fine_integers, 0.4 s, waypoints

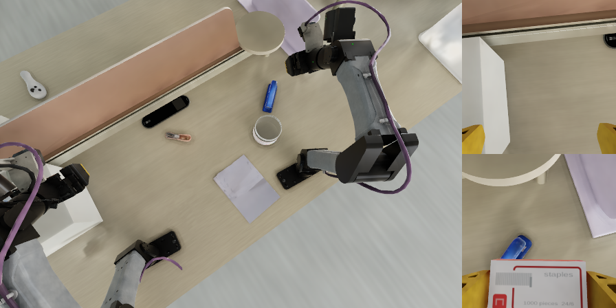R 305 -421 202, 58 -8 -81, -13 -99 0, 64. L 267 341 260, 56 0 -83, 0 -100 0, 78. Camera 2 3 800, 22 -12 -97, -47 -88 1
30474,-42051,20164,29426,-1948,9487,6399,26712,34077,25951,30029,19,9197,7832

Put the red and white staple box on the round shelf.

46654,-43720,21160,29297,-3190,8953,6208,26709,34101,25952,30042,26,9200,7870
